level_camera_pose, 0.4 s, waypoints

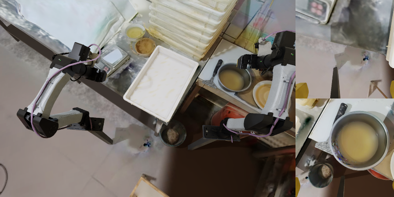R 504 689 464, 4 88 48, 100 -1 -8, 94. L -264 780 456, 22 92 33, 94 -11 -33, 81. Camera 1003, 1 92 38, 100 -1 0
R626672366504588548600499492094 L434695364522592533594489467081

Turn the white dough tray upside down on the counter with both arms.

L450707355531592526589483457076
